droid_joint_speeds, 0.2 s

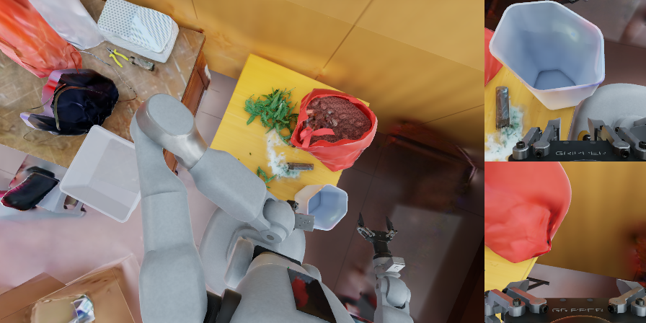R joints -108 60 34 91 21 5 -14, 302 -348 145, 79 20 -58, 24 -97 -1, 102. L joints -8 -55 90 -131 -94 40 -38, 200 -22 304, 7 -36 -93, -98 -21 1, 33. Camera 241 190 1271, 6 2 -100, 35 -93 0

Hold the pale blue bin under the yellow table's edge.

[0.00, 0.00, 0.00, 0.00, 0.00, 0.00, 0.00, 0.00, -0.03, -0.45, -0.26, 0.01, -0.56, 0.04, -0.39, 0.44]
